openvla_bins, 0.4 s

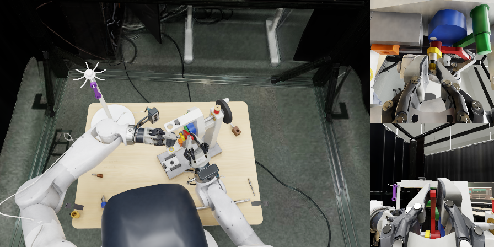R 20 41 959, -30 -86 -42, 89 -41 21, 8. L -39 54 1056, 100 7 -1, 3 -51 -86, 11. Camera 1255, 2 -44 -90

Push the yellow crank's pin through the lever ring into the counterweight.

128 128 128 128 127 127 38 128 128 128 128 128 128 0
